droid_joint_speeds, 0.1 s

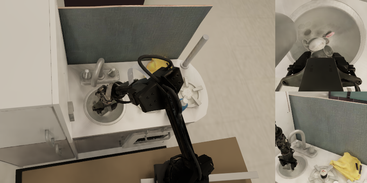R joints 37 47 17 1 25 18, 259 195 14, 1 -1 -100, 33 -94 1, 44. Camera -6 249 765, 40 -21 -89, -6 -98 21

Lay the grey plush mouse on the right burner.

[0.00, -0.01, 0.03, 0.00, -0.02, -0.01, 1.00]
